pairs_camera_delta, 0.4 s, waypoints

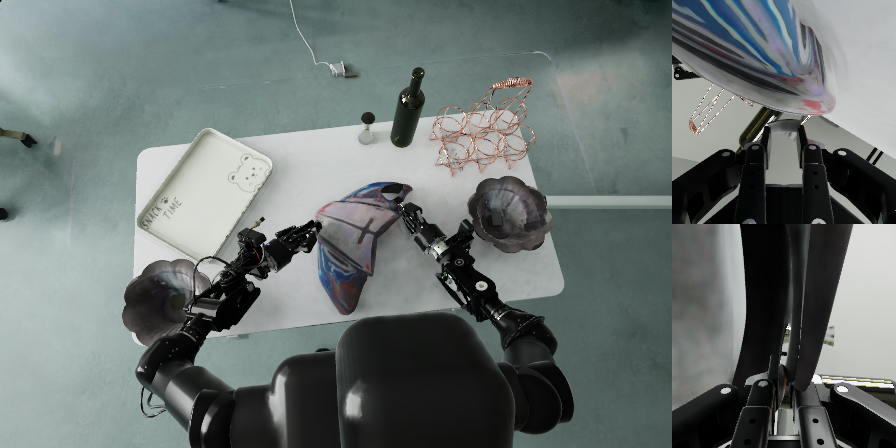R 177 -60 1174, -53 -72 45, -9 -48 -87, 10. L -58 5 1121, 68 -53 51, -68 -20 71, 27. Camera 1166, -1 -31 -95

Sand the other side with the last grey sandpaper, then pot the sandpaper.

R: position x=+0 y=+8 z=+7 rotation rx=-1.2 ry=+0.7 rz=-0.3 grip=-10 | L: position x=-53 y=+13 z=-30 rotation rx=-6.5 ry=-6.7 rz=+4.9 grip=-27
